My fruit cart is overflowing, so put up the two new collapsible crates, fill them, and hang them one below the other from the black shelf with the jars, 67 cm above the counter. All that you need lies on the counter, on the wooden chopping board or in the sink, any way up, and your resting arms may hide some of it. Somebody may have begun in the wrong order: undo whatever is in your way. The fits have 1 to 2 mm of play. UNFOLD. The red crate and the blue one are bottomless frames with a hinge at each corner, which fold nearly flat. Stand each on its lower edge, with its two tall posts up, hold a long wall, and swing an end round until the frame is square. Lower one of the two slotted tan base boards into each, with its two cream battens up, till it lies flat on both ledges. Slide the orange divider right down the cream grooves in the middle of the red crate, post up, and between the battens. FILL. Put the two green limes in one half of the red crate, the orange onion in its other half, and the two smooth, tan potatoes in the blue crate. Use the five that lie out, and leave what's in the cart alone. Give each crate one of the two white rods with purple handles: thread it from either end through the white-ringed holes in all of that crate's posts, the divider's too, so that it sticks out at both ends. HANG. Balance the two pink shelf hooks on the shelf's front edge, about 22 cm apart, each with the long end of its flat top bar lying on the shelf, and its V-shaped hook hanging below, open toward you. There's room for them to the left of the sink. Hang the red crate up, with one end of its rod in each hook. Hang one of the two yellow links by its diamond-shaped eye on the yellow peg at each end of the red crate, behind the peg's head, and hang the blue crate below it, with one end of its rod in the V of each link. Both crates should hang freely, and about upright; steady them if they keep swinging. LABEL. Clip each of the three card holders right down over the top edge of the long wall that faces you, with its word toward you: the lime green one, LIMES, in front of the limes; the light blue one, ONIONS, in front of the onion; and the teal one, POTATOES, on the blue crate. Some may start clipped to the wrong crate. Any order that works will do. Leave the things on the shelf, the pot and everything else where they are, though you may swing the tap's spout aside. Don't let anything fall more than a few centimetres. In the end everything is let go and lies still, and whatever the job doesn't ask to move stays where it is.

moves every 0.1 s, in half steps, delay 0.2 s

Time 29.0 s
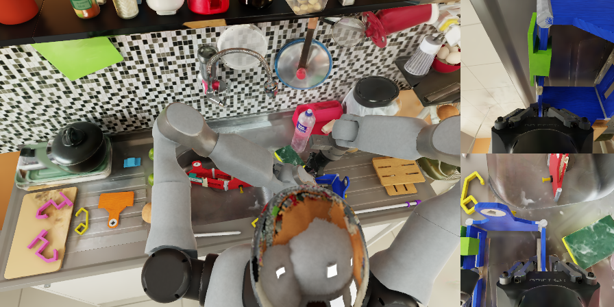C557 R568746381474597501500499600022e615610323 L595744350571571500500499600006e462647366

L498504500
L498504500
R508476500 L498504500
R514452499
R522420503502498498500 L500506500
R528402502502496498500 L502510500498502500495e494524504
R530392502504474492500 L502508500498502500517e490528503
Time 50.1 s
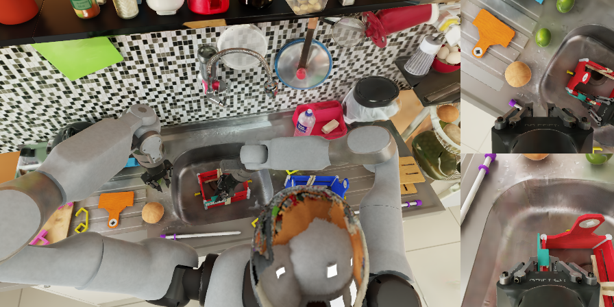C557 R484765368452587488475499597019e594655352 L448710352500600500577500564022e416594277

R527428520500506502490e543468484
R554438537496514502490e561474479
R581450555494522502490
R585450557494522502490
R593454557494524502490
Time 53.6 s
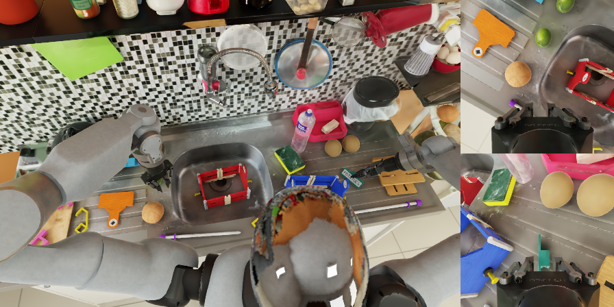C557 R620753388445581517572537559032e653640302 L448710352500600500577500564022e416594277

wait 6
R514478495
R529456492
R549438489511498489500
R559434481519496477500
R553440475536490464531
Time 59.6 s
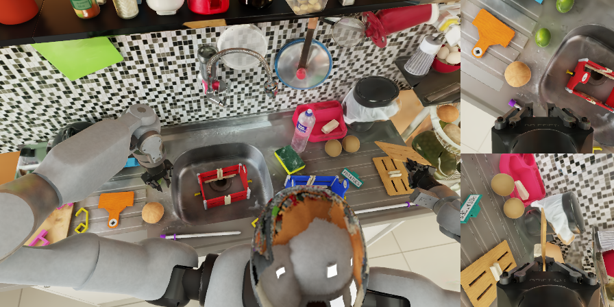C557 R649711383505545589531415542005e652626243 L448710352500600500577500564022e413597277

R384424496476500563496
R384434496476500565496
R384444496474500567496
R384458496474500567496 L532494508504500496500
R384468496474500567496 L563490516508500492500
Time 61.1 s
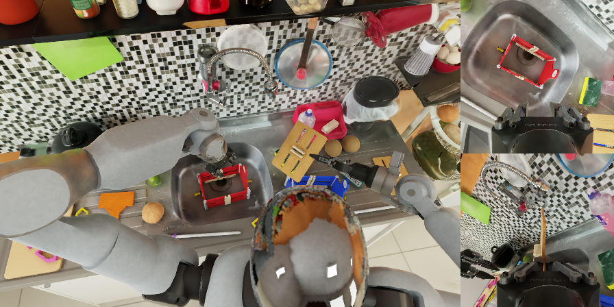C557 R560698376419521555550574545005e662681254 L501702365522594524570467563039e426589290

R480536499493500512496 L621482529515498487500e576474536
R492518498496500504496 L621482529515498487500e578478536
Re508480504 L595486525513500489500
Re510476507 L569490518509500490500
R498502496 L535494510504498496500
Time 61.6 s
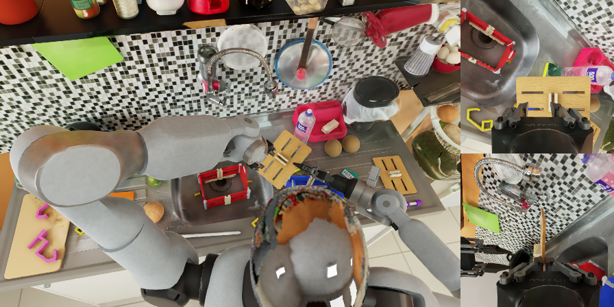C557 R551708375417511555537584539005e658697256 L532698372534587537564450559039e442583299

L512496503
hold
hold
hold
hold
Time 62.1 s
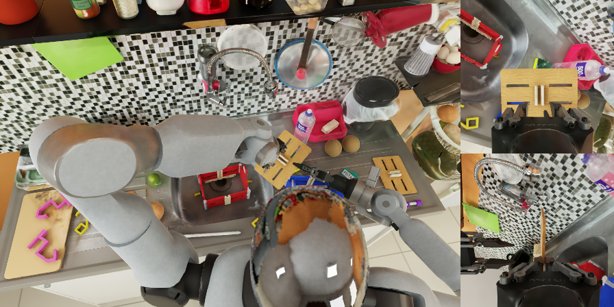C557 R551708375417511554537584539005e659694257 L538697374536585540562447558039e446583302

hold
hold
hold
L505518512500498498500
L511532521500498496500
L505532514
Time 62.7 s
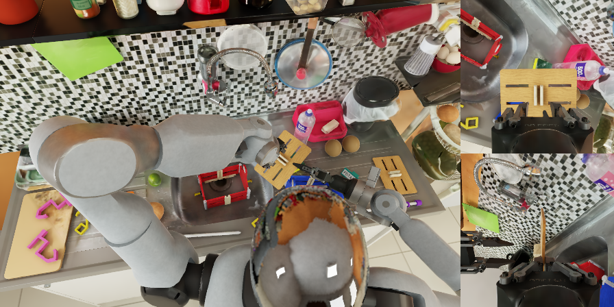C557 R551708375417511554537584539005e659694257 L539697374536584540562446558039e446583303

L503524512e494516540
L507522512e492518544
L512522509
L508512504
L504510504
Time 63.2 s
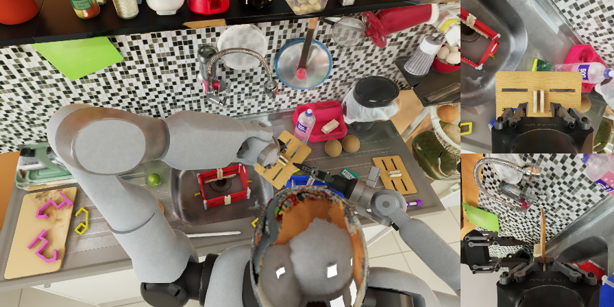C557 R551708375417511554537584539005e659694257 L541704378536584540561446558039e447586312

L504510506e491512524
L504512506e488516527
L506510504
L506510502
L506510504
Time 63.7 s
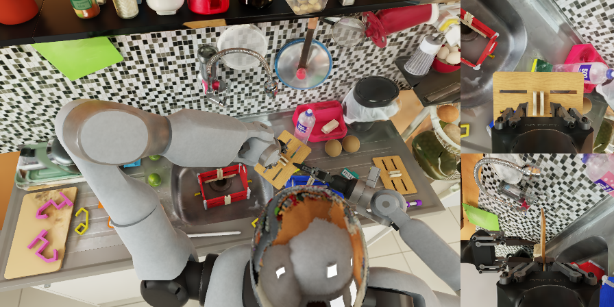C557 R551708375417511554537584539005e659694257 L542706379536584540561446558039e447588317

L504510504
L502504502500500498470e491510514
L500502502500500498470e487508511
L500502498498500500478
L502500498500502500490
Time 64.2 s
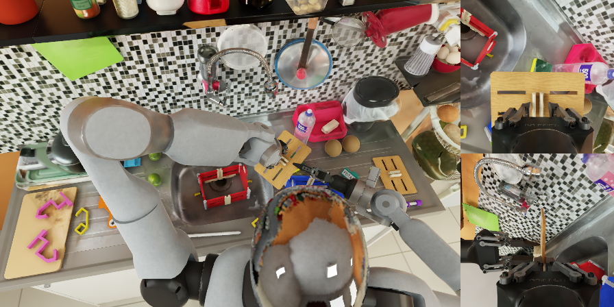C557 R551708375417511555537584539005e659694257 L542708380537584540560446559025e447589319

L502500500500502500490
L502500500500500500490
hold
hold
hold
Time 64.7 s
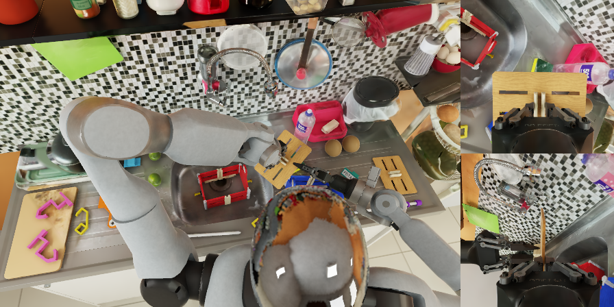C557 R551708375417511555537584539005e659694257 L542708380537584540560446559020e447589320

hold
R500500500500500500514
R500500500500500500512
R500500500500500500510
hold
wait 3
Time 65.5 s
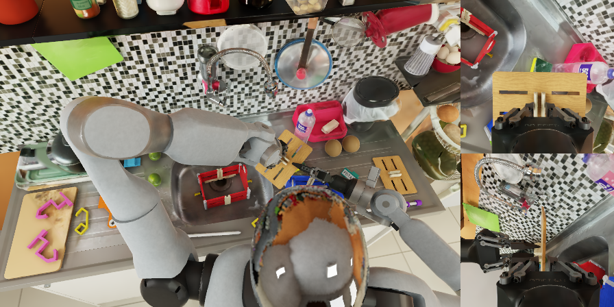C557 R551708375417511554537584539015e660692256 L543708380537584540560446559020e447589320

R517500491
R533496480
R552496469 L484508501490482493490
R560496461 L470516502483462489490
R554502465 L456522508475444485490
R544508468 L450526507469436482490
R525510481 L447526509467432480490
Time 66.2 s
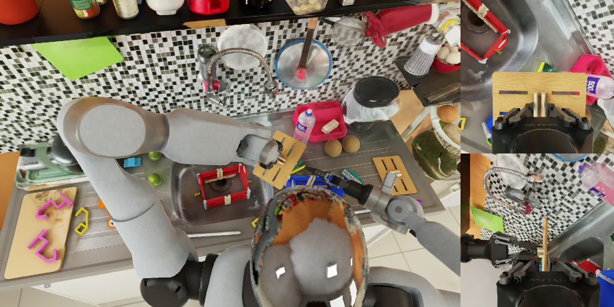C557 R561705369417509555536584540016e663669253 L538710380534586539544449574020e444591321

R510512495 L445524511469430480490
L445524513469430480490e492498492
L445526513469430480490e505488484
L443520519471430482490
L443522515469430480490
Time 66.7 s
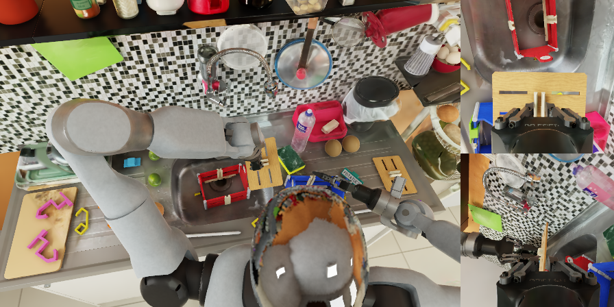C557 R566706366417511554537584539016e663652256 L525718381528591531480474595020e437595324

L443524515469430480490e492500494
L443526513469430482490e500496492
L443522519469430482490
L445522517469432480490
L443524517469430480490
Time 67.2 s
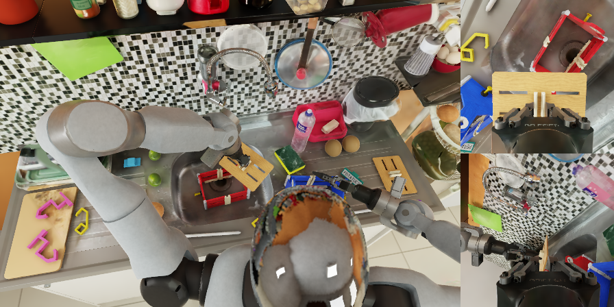C557 R566706366417511554537584539016e663652256 L511724383527594520425508565020e435595322

L443524515469430482490e486508501
L441526515469430482490e486510503
L443526517469430482490
L453522513475446485490
L463514512483460489490
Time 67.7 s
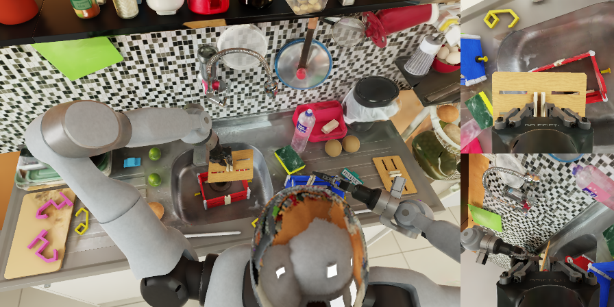C557 R566706366417511554537584539016e663652256 L498730385534593511406535501020e430598322

L480506507492480496490
L492502504
hold
hold
hold
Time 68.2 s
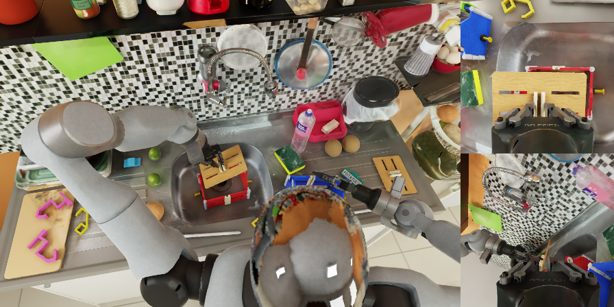C557 R566706366417511554537584539016e663652256 L492733387538592510411539476020e428600324

L500518502
L498538500498500500490
L500554496
L500554502
L502556500
L502556500
L502556500
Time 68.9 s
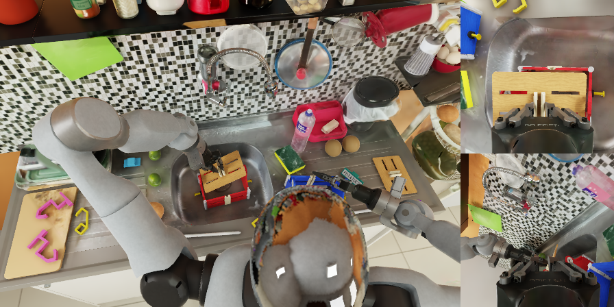C557 R566706366417511554537584539016e663652256 L491744387537592509411539476020e428605330

L502556502500500502490
L502558500497500510490
L504558500495500518490
L504556502493500522490
L504556504493500524490e561526550
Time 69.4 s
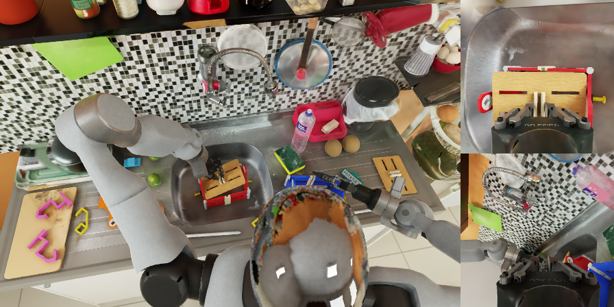C557 R566706366417511554537584539016e663652256 L491758387533594508409534475020e433612340

L504554504495500526490e567530548
L506554504492502528490
L506550504492502528490
L506548506493500526490
L504538504497500516490e527542528
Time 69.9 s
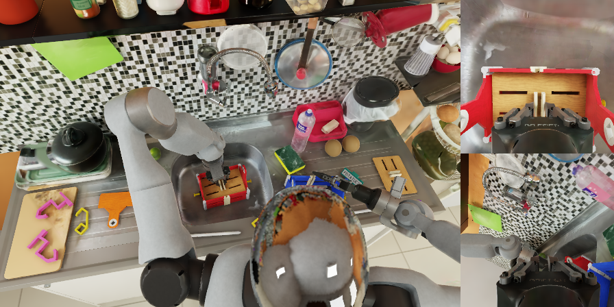C557 R566706366417511554537584539016e663652256 L491772386510599501404510473020e450618352

L504530506e491538520
L502516502
L504504502
hold
hold
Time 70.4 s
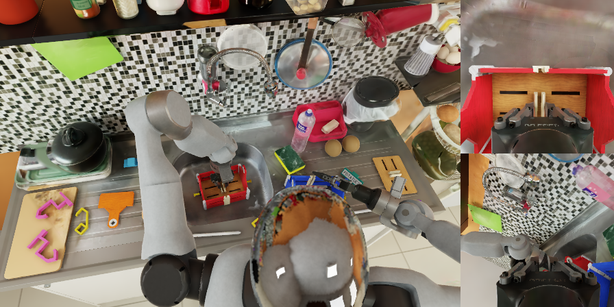C557 R566706366417511554537584539016e663652256 L492779387500600499404500473020e456625358

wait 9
L502502500500500500517
L502502500500500500517
L502502500500500500514
hold
hold
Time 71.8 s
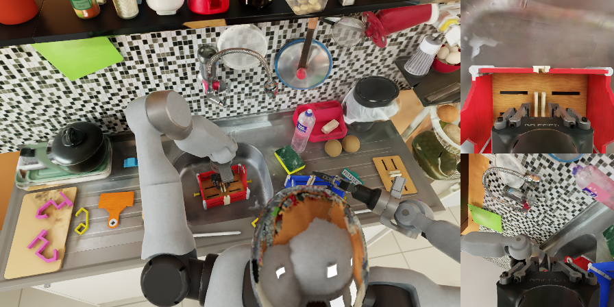C557 R566706366417511554537584539016e663652256 L492780387500600499404500473034e456625358

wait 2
L500476500
L500452500
L500418496500498498500
L497402488e451442453
L482402463500484492500e421438436
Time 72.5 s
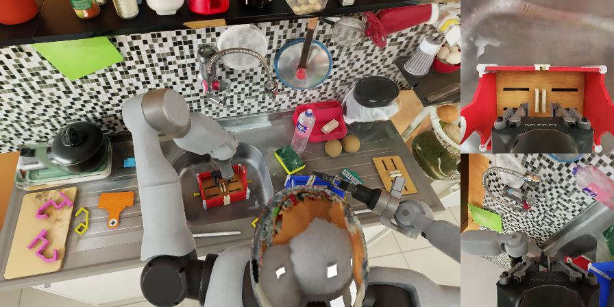C557 R566706366417511554537584539016e663652256 L492773387500600500404500473036e454620354

L472412434501468486500
L447428411501456482520
L439436402501448478520
L427450400499440476515
L425456404502436472500
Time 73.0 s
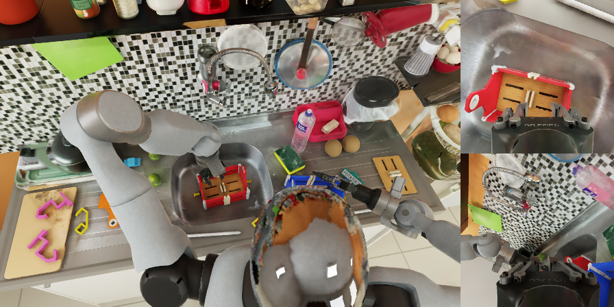C557 R566706366417511554537584539016e663652256 L484750377511599504415511449047e432607333

L421464411502432470500
L425468416502432470500
L422474426504432470500
L420478429504430470500e520476315
L415482435504430470500e549470340
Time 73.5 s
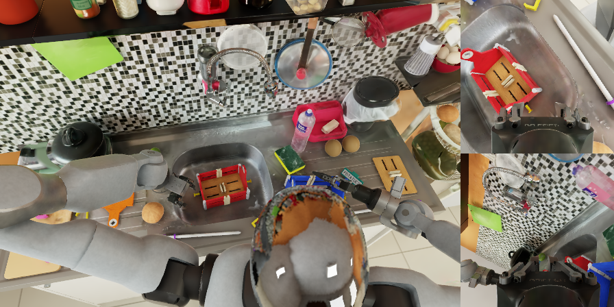C557 R566706366417511554537584539016e663652256 L463739357529594520464530412056e405606289

L415484441504430470500
L413490445504428470500
L413492451504428470500
L412496457504428470500
L406500463506428472500
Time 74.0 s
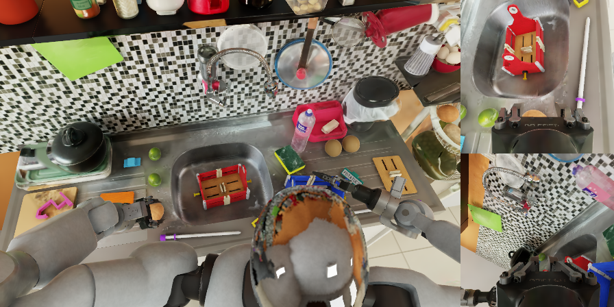C557 R566706366417511554537584539016e663652256 L441735343532584544531534411056e416599254

L404506467506430472500
L403508471504430470500
L401514478504430472500
L401520482506430472500
L404532493506434472500
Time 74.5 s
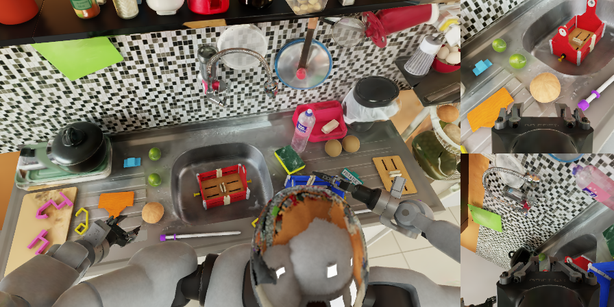C557 R566706366417511554537584539016e663652256 L417735335518575564585521452056e422600243

L406542503503436474500
L429544514503452480500
L453542519503468486500
L477526513500486494500
L494510504
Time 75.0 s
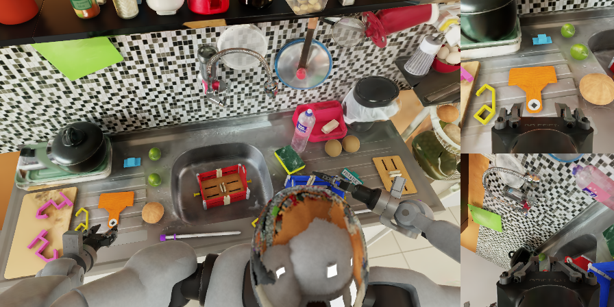C557 R566706366417511554537584539016e663652256 L395744336497570571600502503056e414609241

hold
hold
hold
L501520518
L500538536
L502542544
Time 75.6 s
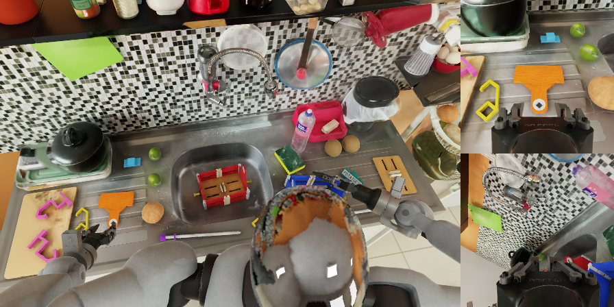C557 R566706366417511554537584539016e663652256 L393747338495571571600500507056e409613242

L498538542500500498500
L498532534
L496524528
L497512514500498500468
L498504506500500500468
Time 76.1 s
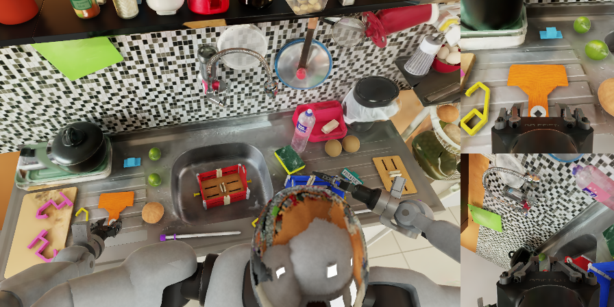C557 R566706366417511554537584539016e663652256 L393756347496571570600499507056e399622248

L500500502500500500477
L502500502500500500489
L502500500500500500489
L504500500500500500489
hold
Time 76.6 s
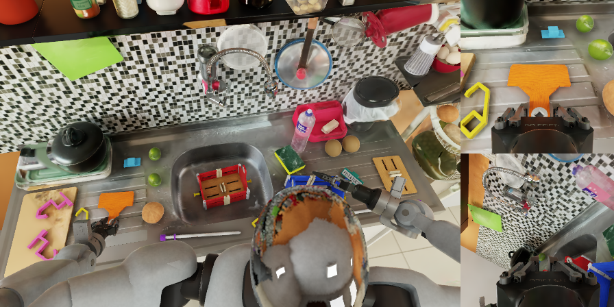C557 R566706366417511554537584539016e663652256 L392757348495571570600500507036e398623250

hold
hold
hold
hold
hold
